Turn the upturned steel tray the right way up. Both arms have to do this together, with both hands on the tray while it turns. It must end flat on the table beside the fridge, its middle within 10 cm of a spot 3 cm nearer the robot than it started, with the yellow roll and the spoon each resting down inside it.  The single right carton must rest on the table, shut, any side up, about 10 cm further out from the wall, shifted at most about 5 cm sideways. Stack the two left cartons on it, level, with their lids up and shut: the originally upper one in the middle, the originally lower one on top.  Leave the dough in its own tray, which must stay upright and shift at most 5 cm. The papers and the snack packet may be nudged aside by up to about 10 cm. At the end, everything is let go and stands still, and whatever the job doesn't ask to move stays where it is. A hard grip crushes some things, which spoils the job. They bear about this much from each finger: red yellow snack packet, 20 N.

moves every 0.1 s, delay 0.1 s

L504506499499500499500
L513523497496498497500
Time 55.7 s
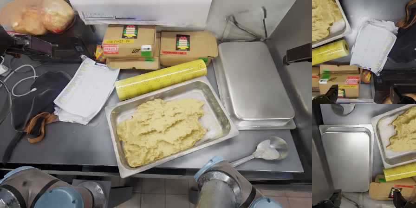C564 R592587322502588548400502501088 L420585330503587550400501505088

L527549493492496495500
L542578486486493492500
L554606475481491491500
L545590477484492493500
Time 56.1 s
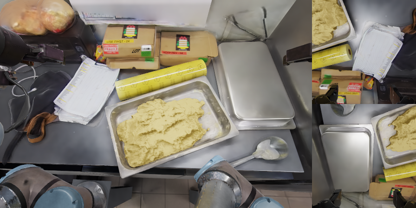C564 R592587322502588548400502501088 L425595329505589544400505502088

L548605466481490493500
L547617454478487495500
L536595460482489496500
L534607448480487498500
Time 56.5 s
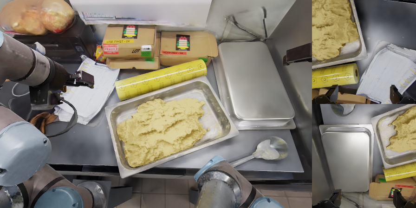C564 R592587322502588548400502501088 L437620322508595530401511492088

L528611439479486501500
L520589449483489501500
L514591443483488503500
L507586443484488505500
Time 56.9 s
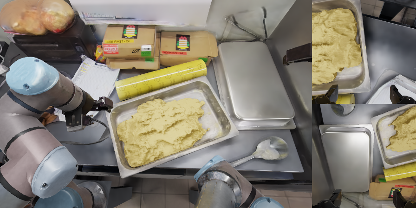C564 R592587322502588548400502501088 L444645309506599515402509480088

L502579445485488505500
L499564454488490505500
L498543468492493504500
L498526480495496502500
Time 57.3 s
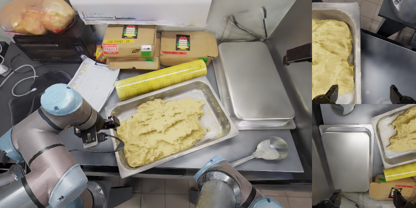C564 R592587322502588548400502501088 L446664296502600503405503470088

L499514489498498501500
L500507495
L500503498
hold
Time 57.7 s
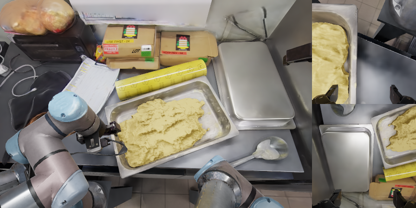C564 R592587322502588548400502501088 L445669293500600500405501467088

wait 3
R504504502500502500500 L500506500
R507508504500504500500 L500512500
R507508504500504500500 L500512500
R510511506500506500492 L499516500
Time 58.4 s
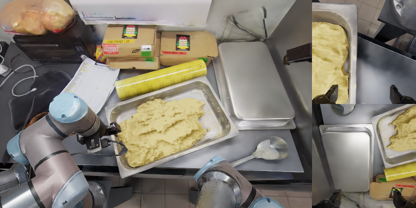C564 R592587322503588548400502502088 L445670293501600501405501467088

R511513507500506500492 L499518500
R509511506500505500492 L499515500
R510512507500506500490 L499517500
R511513507500507501494 L499518500
